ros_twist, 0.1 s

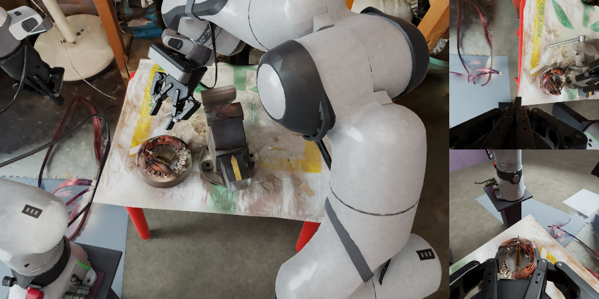R 362 134 180, -54 40 -74, 57 82 3, 55. L 321 361 250, 5 -30 -95, 17 -94 30, 0. Camera -225 -139 993, 54 11 -83, 19 -98 0

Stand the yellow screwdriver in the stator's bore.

right_twist: {linear: {x: 0.000, y: 0.000, z: 0.000}, angular: {x: 0.00, y: 0.00, z: 0.00}}
right_gripper: {position: 0.055}
left_twist: {linear: {x: 0.000, y: 0.000, z: 0.000}, angular: {x: 0.00, y: 0.00, z: 0.00}}
left_gripper: {position: 0.000}
